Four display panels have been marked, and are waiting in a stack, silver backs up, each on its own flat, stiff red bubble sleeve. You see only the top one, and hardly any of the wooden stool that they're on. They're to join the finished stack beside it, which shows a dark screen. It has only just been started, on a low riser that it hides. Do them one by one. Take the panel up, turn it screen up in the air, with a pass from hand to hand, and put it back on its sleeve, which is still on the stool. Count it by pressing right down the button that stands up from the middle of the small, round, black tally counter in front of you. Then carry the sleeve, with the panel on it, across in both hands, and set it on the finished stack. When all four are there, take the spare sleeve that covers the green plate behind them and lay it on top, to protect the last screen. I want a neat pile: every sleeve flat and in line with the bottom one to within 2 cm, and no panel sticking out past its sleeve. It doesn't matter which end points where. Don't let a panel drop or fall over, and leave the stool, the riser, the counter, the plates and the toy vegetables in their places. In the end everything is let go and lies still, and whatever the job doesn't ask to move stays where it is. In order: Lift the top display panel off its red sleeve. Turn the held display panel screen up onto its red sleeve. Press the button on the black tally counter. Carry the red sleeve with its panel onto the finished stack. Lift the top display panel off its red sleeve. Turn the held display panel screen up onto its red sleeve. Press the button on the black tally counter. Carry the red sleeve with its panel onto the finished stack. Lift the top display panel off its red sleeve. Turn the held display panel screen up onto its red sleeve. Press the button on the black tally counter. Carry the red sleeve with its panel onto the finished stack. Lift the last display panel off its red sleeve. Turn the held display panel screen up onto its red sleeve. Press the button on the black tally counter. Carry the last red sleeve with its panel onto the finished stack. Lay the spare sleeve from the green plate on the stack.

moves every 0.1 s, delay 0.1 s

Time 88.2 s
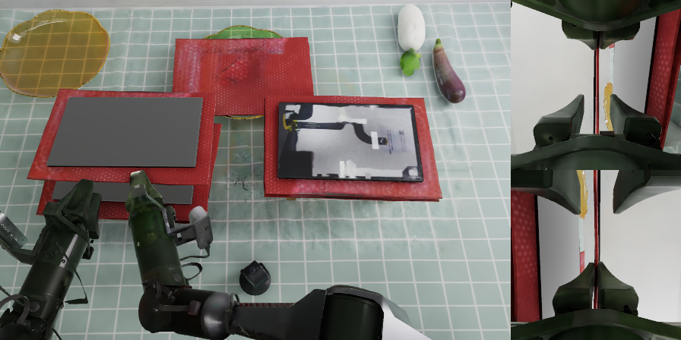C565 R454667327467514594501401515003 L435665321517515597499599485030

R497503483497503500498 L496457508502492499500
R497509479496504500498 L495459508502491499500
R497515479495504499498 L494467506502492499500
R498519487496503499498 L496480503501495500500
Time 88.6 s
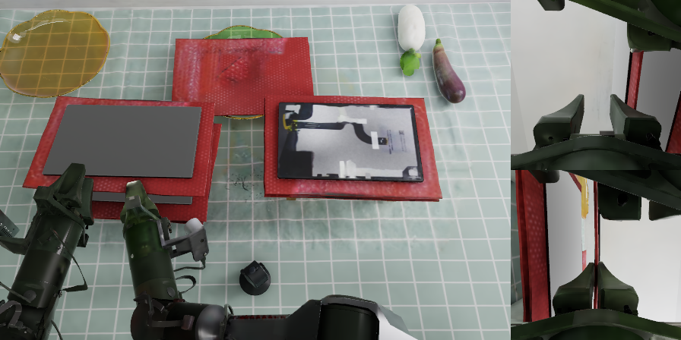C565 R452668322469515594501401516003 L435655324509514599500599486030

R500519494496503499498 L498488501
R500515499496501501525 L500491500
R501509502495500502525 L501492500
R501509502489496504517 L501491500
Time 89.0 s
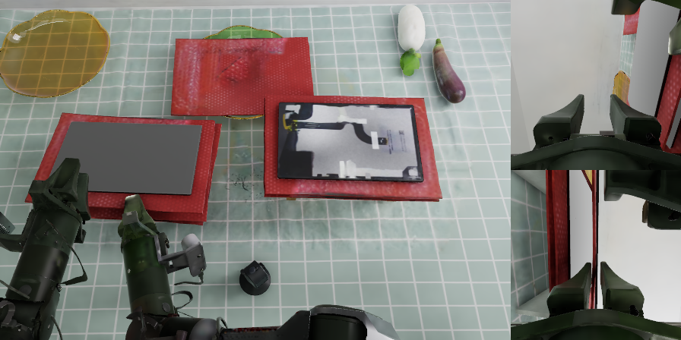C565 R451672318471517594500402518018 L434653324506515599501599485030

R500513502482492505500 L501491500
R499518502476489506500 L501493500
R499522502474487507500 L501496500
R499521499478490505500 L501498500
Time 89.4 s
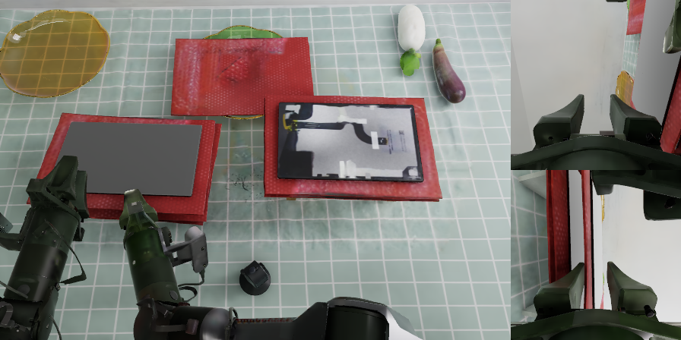C565 R451672319463528588503405532027 L434651324506513599501599487030

R499519497483493504500
R498515491488496502500
R497513486491498501500
R496508480493499501500
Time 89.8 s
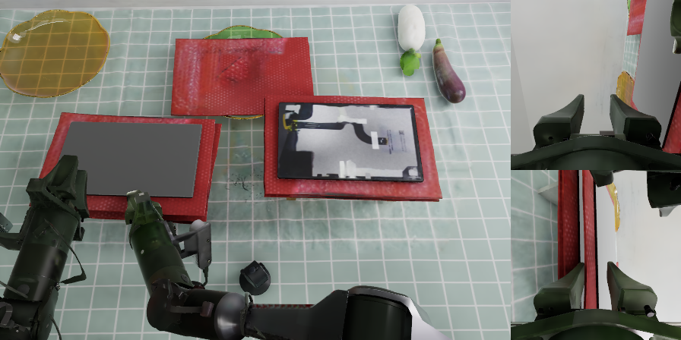C565 R451675319456538582504410544027 L434651324506513599501599487030

R495503477494499501500
R500487479497493498500 L501500501
R505473484500488496500
R519465496505478489505 L507497508497503507500
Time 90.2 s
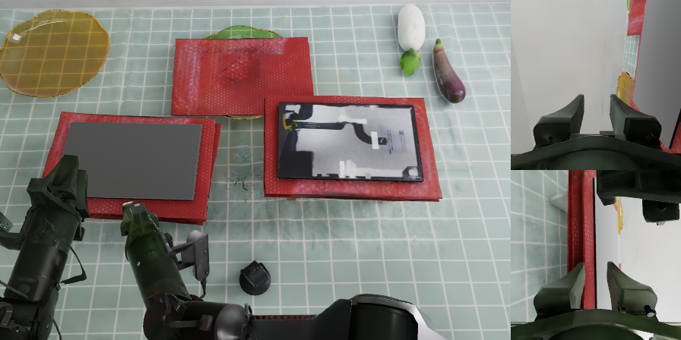C565 R451671314454539580502411545027 L434651324506513599500599487030

R530469507509470481505 L512496515495505514500
R546478520513467474506 L526495523491511525510
R555484526516466472500 L537499527487516533510
R564492529516469471505 L550504527485522536511
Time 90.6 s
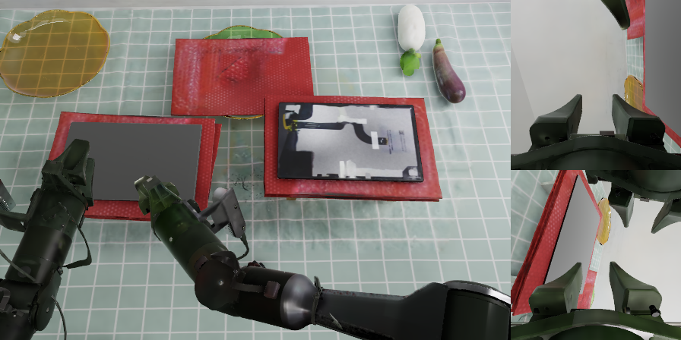C565 R463657318440538570475408529034 L440646329512517598481597485037

R570498531516472472500 L559508526485526537507
R572504531514476472506 L566512524486530535510
R573508531512479473500 L559514521489527532507
R547512516506485482500 L547513515492524523500
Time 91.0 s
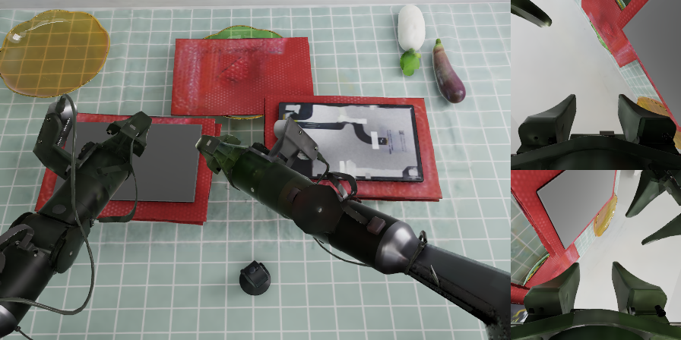C565 R487651332435543562444417499041 L460647338528539588440578484050

R548515516504486482500 L554513515493528520506
R555517521504486480500 L568514517492534521506
R568519529504484477507 L581515519495541522510
R572519532504481475507 L583518518497543522507
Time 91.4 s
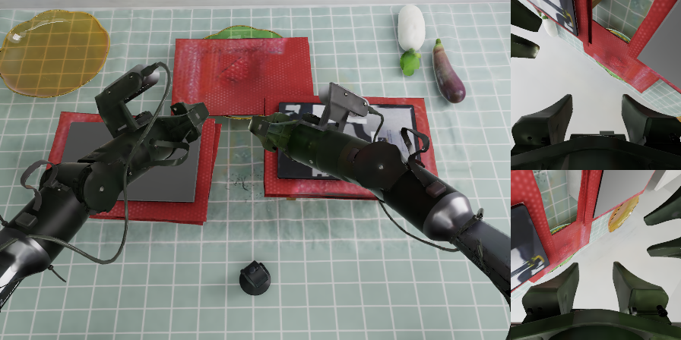C565 R507653342438552559427434482043 L479649344543554573420560503059

R572522532503477475507 L583521517501545518509
R571529531501474475500 L582522515503546515506
R567535528498470475505 L578523514507546511510
R563538526497466476500 L575523512509547507507
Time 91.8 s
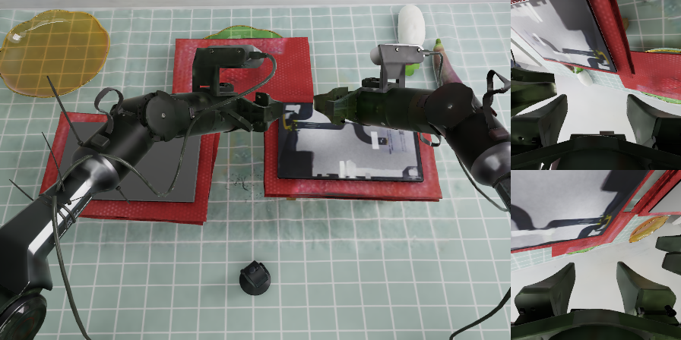C565 R533657357444565552417461460052 L506655351562563547422542546071

R549536518495470482500 L569524511512546502509
R538534510493476488500 L565524509515546499506
R518523500493485495500 L557525507517542495510
R505514494494492500500 L551526506519540493507
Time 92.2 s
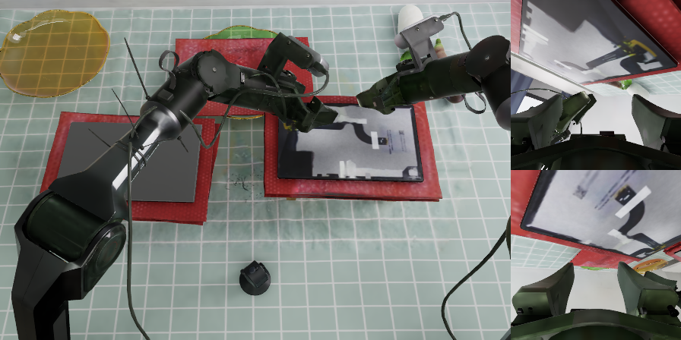C565 R551667366448578536425480437054 L529662357577560520455529585083

R497507491494496503500 L538522503514529493505
R495505492494498504500 L527517501510520494500
R495505492494498504500 L514510498503510496500
R495506492494499504500 L507504497500505498500
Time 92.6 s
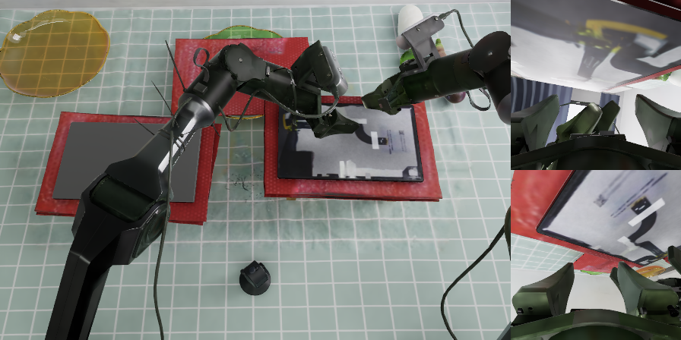C565 R552668366449579534427481434054 L541669359585553505485514598089

R496505493495499504500 L503502496498502499500
R497502496497500503500 L502502497
R497501498498500503500 L502503497
R498501499 L502503497
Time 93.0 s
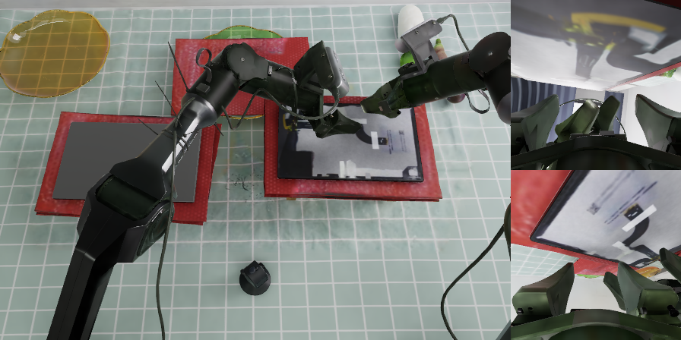C565 R551669364447579530428477434054 L542669359585552504488513598089

L502503497
L501503498
hold
hold
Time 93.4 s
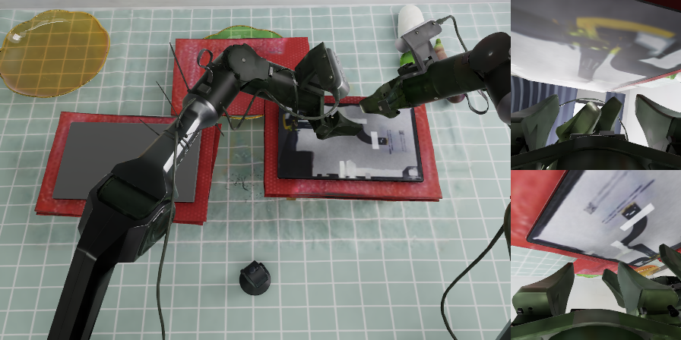C565 R551669364446578530429475434054 L542669359586552502489514598089

hold
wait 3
R500502500 L499503500500501500500
R500503500 L499505500
R500508500 L499509500500503500500
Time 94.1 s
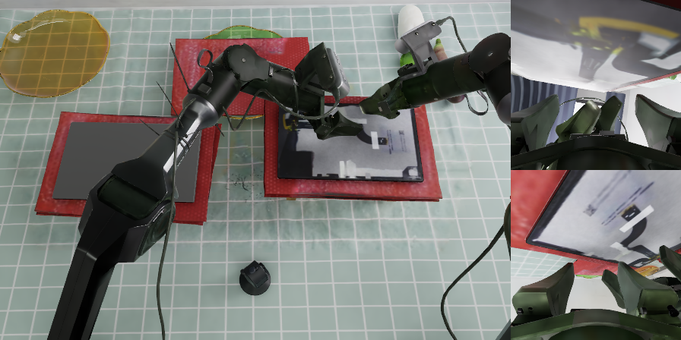C565 R551670364445578529429475434054 L542670358586552502489515598089

R500512501 L498513501501503500500
R501514502 L499514501501503500500
R501513504 L499512502502503500500
R502509504 L498508498
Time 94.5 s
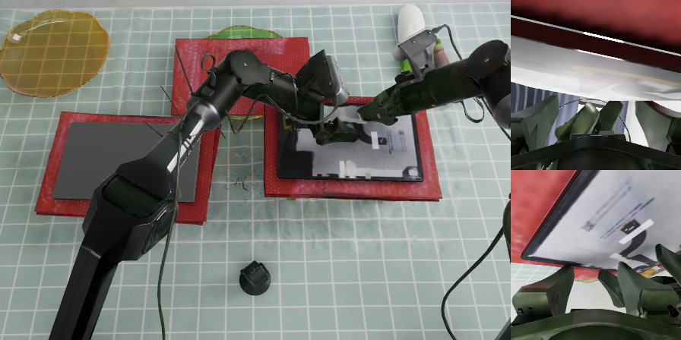C565 R550673363445579527430474434054 L543674358586552498492517598089

R502506504 L497506495
R502505504 L497507486501502501500
R502505504 L497507478500503501500
R502505503 L496507472499504502500
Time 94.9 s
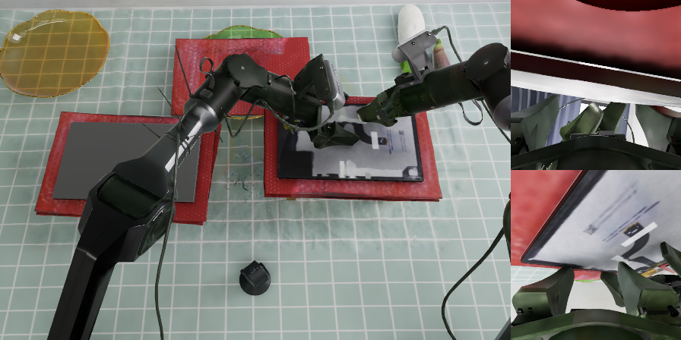C565 R550674363444578528430474433054 L542674356586550499493515599090

R502505503 L498506467499505502500
R502505504 L499505463499506502500
R502505503 L500504462499507501500
R502504503 L501503468498507501500
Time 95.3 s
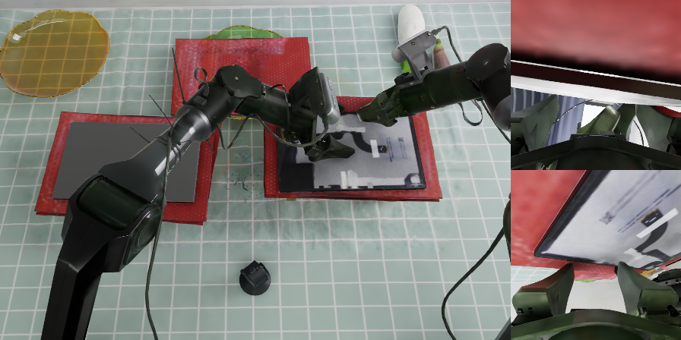C565 R550674363444578528430474433054 L539674350586551498494514599090

R502504503 L502503473498506501500
R502504503 L503503479498505501500
R502504503 L504503482499505501500
R502504503 L504503485499505502500
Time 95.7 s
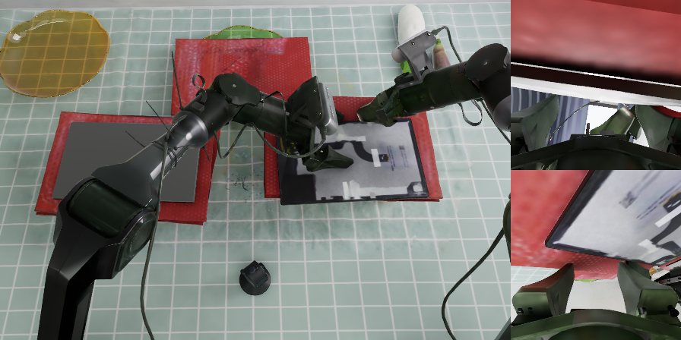C565 R550674363444578528430474433054 L539674346586551496496514599090

R502504503 L504503485499505502500
R502504503 L504502485499505501500
R502503503 L504503485499505501500
R502503503 L504503486499505502500
R502504503 L503502488499504501500
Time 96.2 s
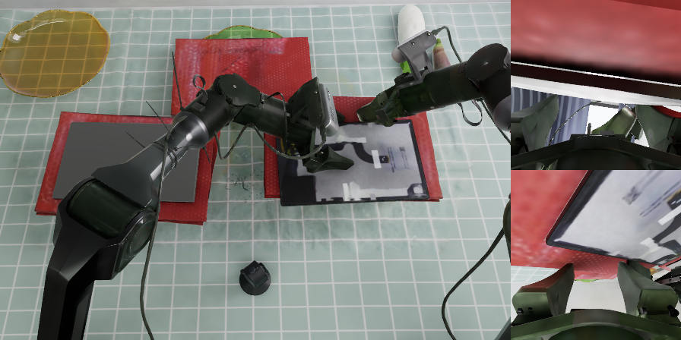C565 R550674363444578528430474434054 L539674345586551496497514599090

R502504503 L502502491499503501500
R502504503 L501502494
R502504503 L500502496
R502504502 L500502497
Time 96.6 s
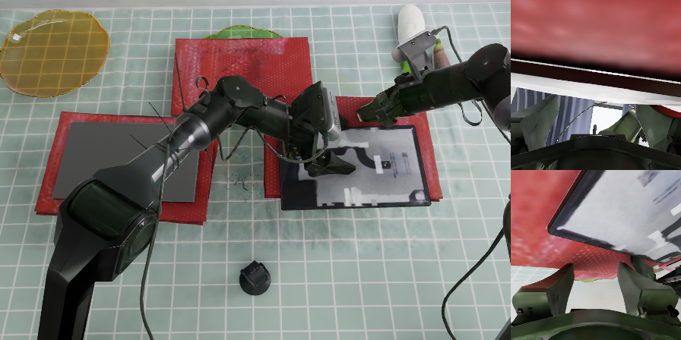C565 R550674363444578529430474434054 L540674343586551493499514599090

R502504502 L500502498
R502503502 L500502499
R502503502 L500502499
R502504502
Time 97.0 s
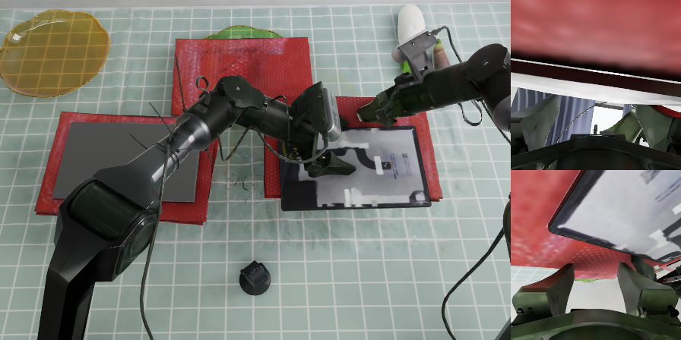C565 R550674363444578529430474434054 L540674342586551493500514599090

R502503502
R502503502
R502503502 L499501504
R502503503 L499500509
R502502503 L499495517
R502501502 L499490526
R502494502 L496477526498493499500
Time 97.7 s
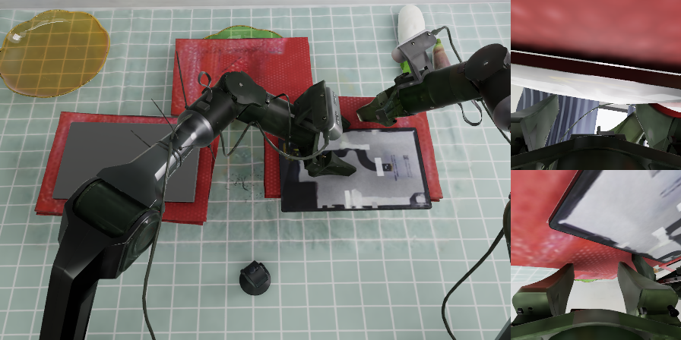C565 R550674363444578529430474434054 L541674342584552488504516599090

R501487502 L492464525497487499500
R501482502 L487459520491473499490
R501478501 L484456516487463499490
R499481498 L482458511483454497487
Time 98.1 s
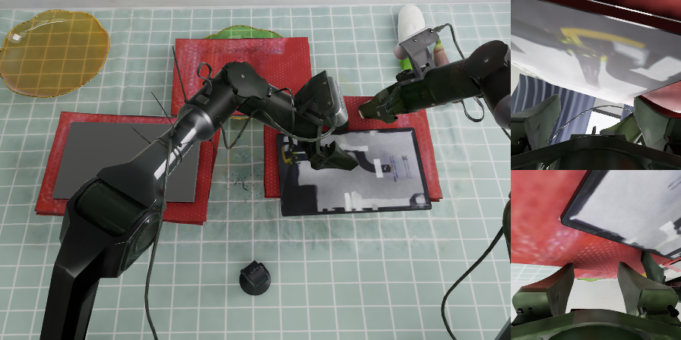C565 R551673365446578530428475435054 L539670341583555489493530595083

R498485496 L482463510481450495492
R494489496500498499500 L479470507481448492489
R490489497501497499500 L476472505481447490492
R481491500503495498507 L474473501482446485489
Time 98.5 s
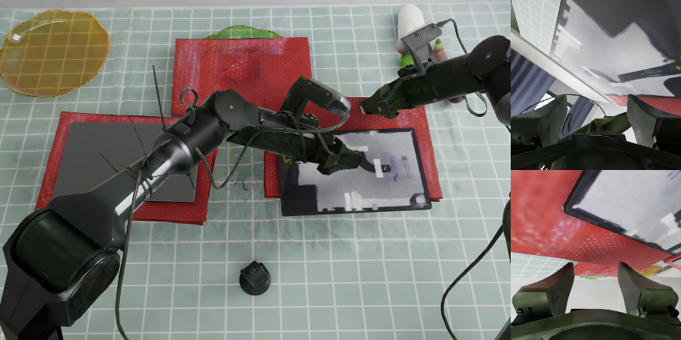C565 R552671365447579531427475436054 L535663334581557513453551572068

R473492502504494497506 L473473498482446482492
R467493505505493496507 L471476494484448477489
R467495507505494496500 L469478492484448474492
R467496508505495496506 L469484497488454477489
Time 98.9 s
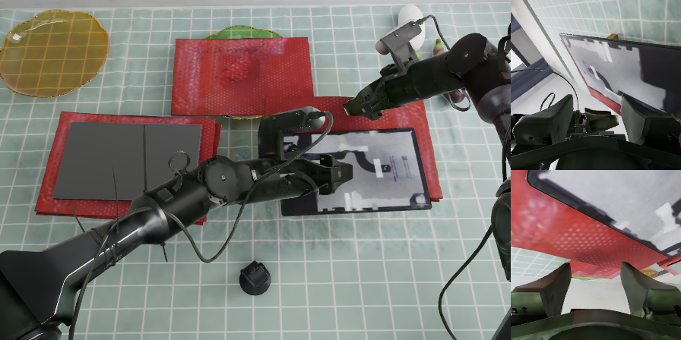C565 R544672366447580529430479431063 L530661323575554538436572526054

R478494505504496497500 L472483504491463478492
R478494505505496497500 L472485501492463474500
R477493505505496497500 L473488495492462466492
R477493507505496497500 L474489490493459460493
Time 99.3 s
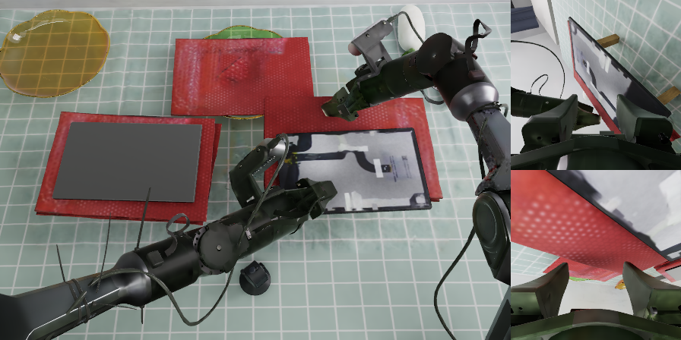C565 R536674368449581530433485427067 L525663315568548555449585488043

R482492504504497498500 L478494496496463462490
R488491502503498498500 L481500501498467465493
R493491501 L484511510501476476500
R497490501 L487521514503483485500
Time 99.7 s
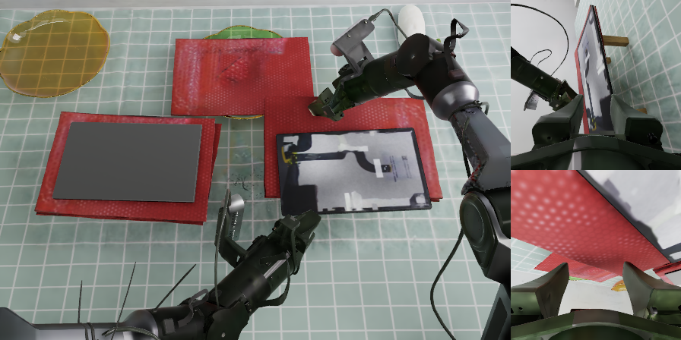C565 R530674369450581530435488425067 L521668306561534571487593466031

R498490501 L490517516505489492500
R498490500 L492509517507492494500
R497490500 L494496517508493495500
R498491500 L494488517508494495500
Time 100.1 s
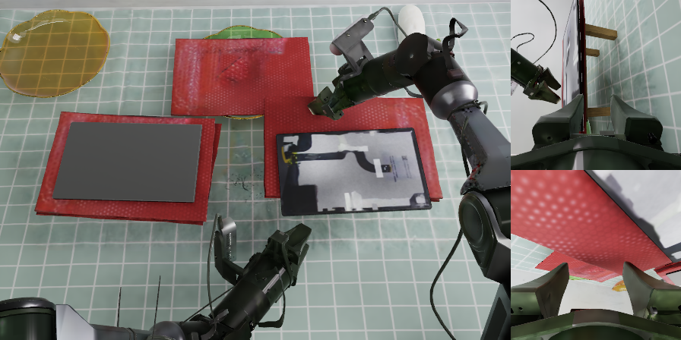C565 R530674369451581531435489425067 L519679306557534575495592462031

R499493499 L494483517508494496500
R499495498 L494482517508494496500
R499497497 L494482517508494497500
R499498498 L494483517508494497500
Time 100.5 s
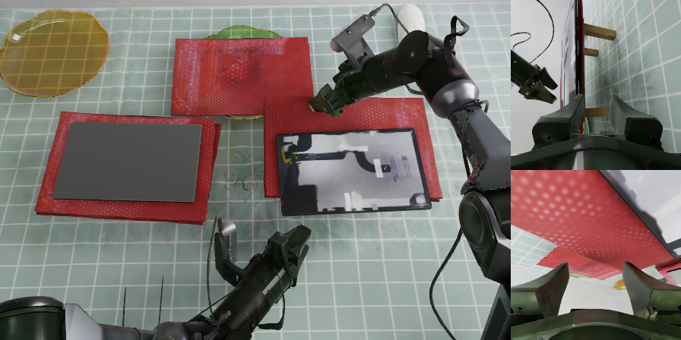C565 R530673370451581532435490425067 L519679306557533575496593462031

R500499498 L494484515508495497500
L496487513506496497500
L498491509504497498500
L500495504
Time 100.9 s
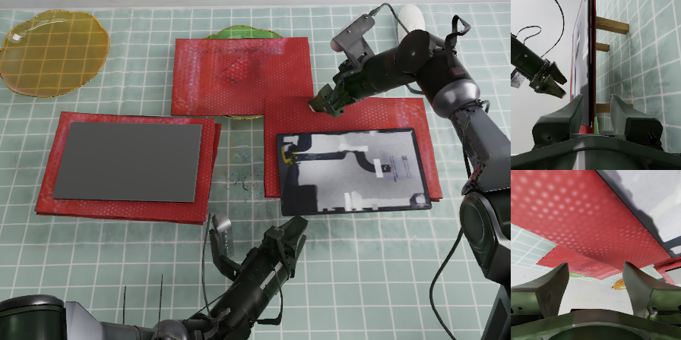C565 R530672369451581532435490425067 L518676309555527579500595468031

L501498501
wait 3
L501500502
L502501504
L505502509
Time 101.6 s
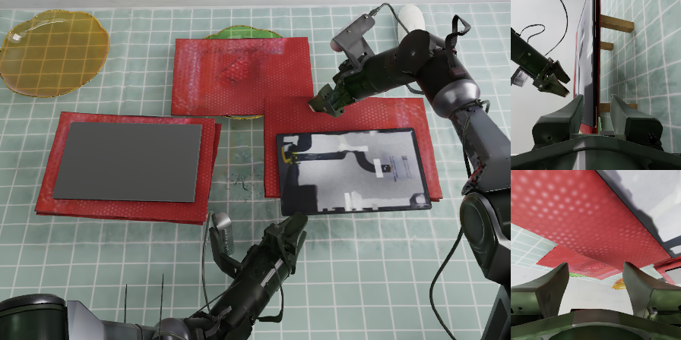C565 R530672369451581532435490425067 L518675310554526580500595469031

L507503513
L509503516499500500500
L510505516
L509506514498500500500
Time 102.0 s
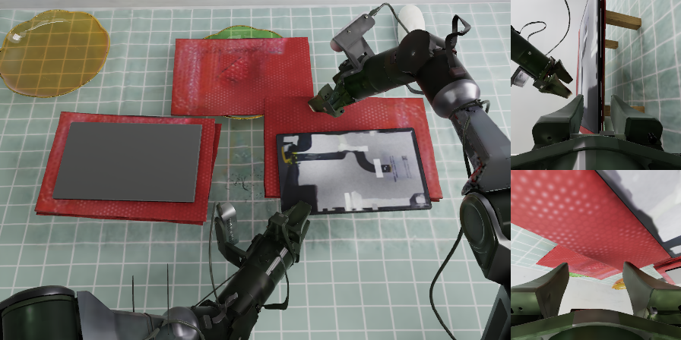C565 R530672369451581532435490425067 L520675315553524581501596471031

L508506511
L506503505
L504500501499500500500
L502494498501500500495
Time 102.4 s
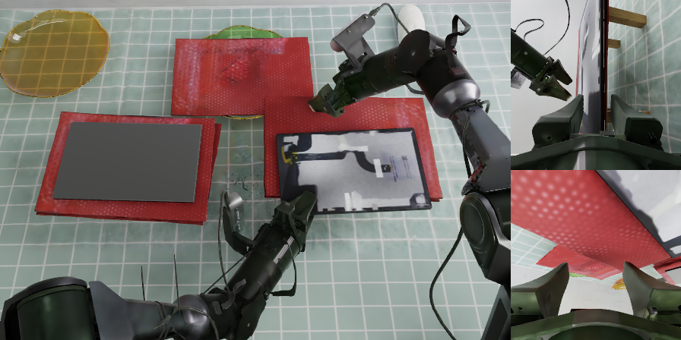C565 R530672369451581532435490425067 L522676319553524581501596471031

L501489498502500501495
L500484498504500500494
L500479498505500499500
R500503500 L501478498504500498500
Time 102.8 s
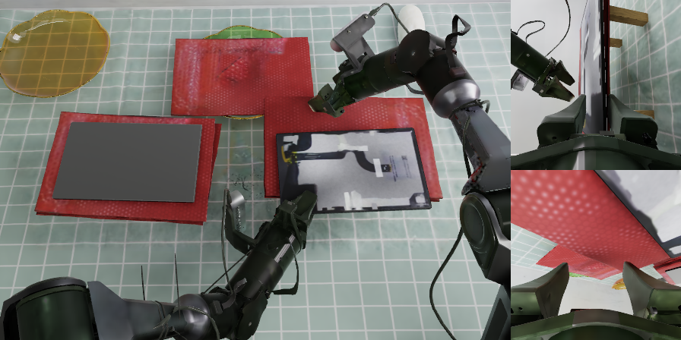C565 R530672369451581532435490425067 L522675319552523582498596473024

R500507500 L501478498504500497500
R500511500 L501482498503500497476
R499513502 L501485498502500497476
R499511504 L500486498502500497490
